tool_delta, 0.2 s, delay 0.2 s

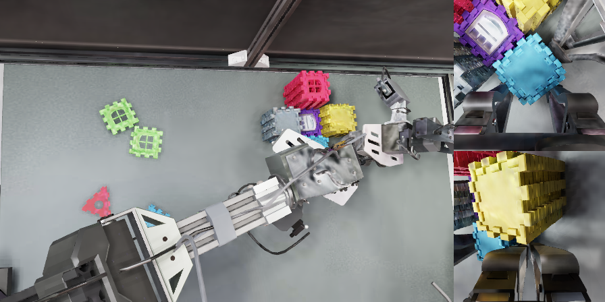R 330 698 124, -57 82 5, 82 57 -2, 0. L 277 700 104, 11 98 15, 79 0 -61, 35. Camera 713, 20 96 17, 98 -20 0

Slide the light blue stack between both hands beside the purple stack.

R502502497501500500500 L499497493501500499499
